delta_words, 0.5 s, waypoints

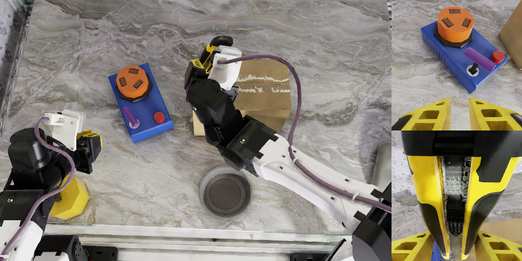R 5 678 396, -14 32 94, 94 34 2, 35. L -254 776 277, 34 59 74, 94 -17 -30, 14. Camera 935, -2 94 35, 100 2 0

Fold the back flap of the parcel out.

R left 1 up 3 near 1 tipleft 1 close 35 L right 54 up 21 away 53 tipaway 14 cw 15 tipright 4 close 7
